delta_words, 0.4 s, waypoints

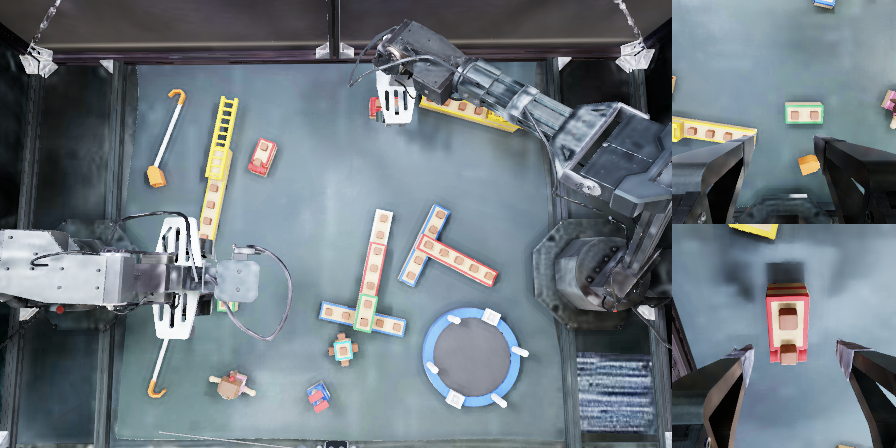R 90 797 318, 2 100 1, 0 1 -100, 58. L -189 649 -3, 17 99 0, -1 1 -100, 43. Camera 853, -1 99 11, 100 1 0

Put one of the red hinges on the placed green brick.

R right 5 down 42 away 7 tipnear 1 open 1 L right 0 tipaway 0 open 1
